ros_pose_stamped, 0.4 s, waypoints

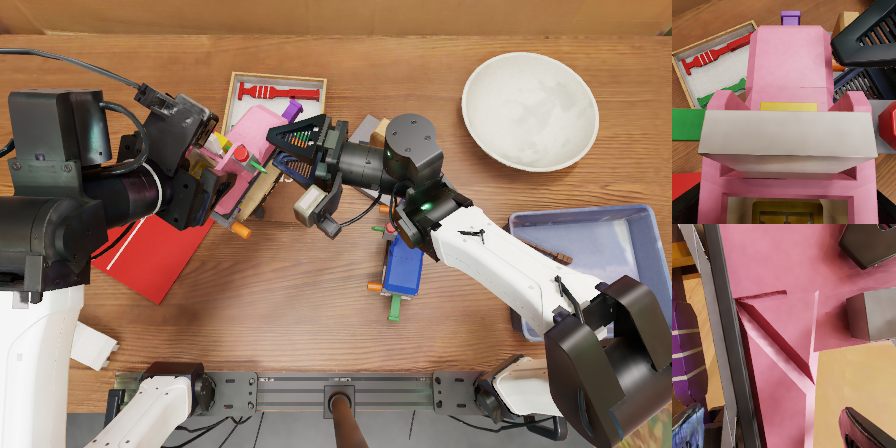R 327 96 289, 25 97 -5, 8 3 100, 66. L 279 175 332, 55 -40 -73, -55 -83 4, 54. Camera 55 23 816, 30 -1 -95, 0 -100 1
right_pose: {position: {x: 0.3274, y: 0.0964, z: 0.2887}, orientation: {x: 0.117, y: 0.715, z: 0.687, w: 0.061}}
right_gripper: {position: 0.0658}
left_pose: {position: {x: 0.2792, y: 0.1745, z: 0.3324}, orientation: {x: 0.892, y: -0.262, z: 0.346, w: 0.125}}
left_gripper: {position: 0.0541}

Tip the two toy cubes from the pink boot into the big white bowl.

right_pose: {position: {x: 0.3279, y: 0.1105, z: 0.2895}, orientation: {x: 0.115, y: 0.713, z: 0.688, w: 0.062}}
right_gripper: {position: 0.0661}
left_pose: {position: {x: 0.2795, y: 0.1754, z: 0.3321}, orientation: {x: 0.893, y: -0.261, z: 0.346, w: 0.122}}
left_gripper: {position: 0.0133}
